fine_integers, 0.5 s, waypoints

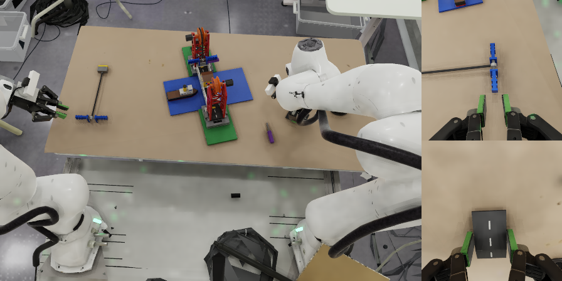R 406 -347 21, -8 -15 -99, 89 -45 0, 44. L 355 487 58, 2 -76 -65, -100 -3 0, 23. Camera -224 -27 1051, 44 0 -90, 4 -100 2
40626,-34730,2094,25947,15927,-2241,4382,35473,48691,5834,17314,-16852,8024,2281

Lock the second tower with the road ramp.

40440,-34634,5433,22375,21068,-2542,386,35471,48696,5832,17313,-16857,8023,2259
